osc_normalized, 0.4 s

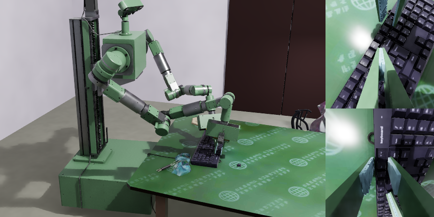R 595 -227 37, -12 1 -99, -99 9 12, 25. L 578 -145 40, 19 -47 -86, -92 -38 0, 0. Base. Head -25 50. Camera 605 -1953 884, -16 93 -34, 99 17 0

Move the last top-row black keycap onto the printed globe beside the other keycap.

[0.002, -0.002, -0.019, 0.001, -0.001, -0.001, 0.45, 0.000, 0.000, 0.000, 0.000, 0.000, 0.000, 1.00, 0.000, 0.000, 0.000, 0.000, 0.000]
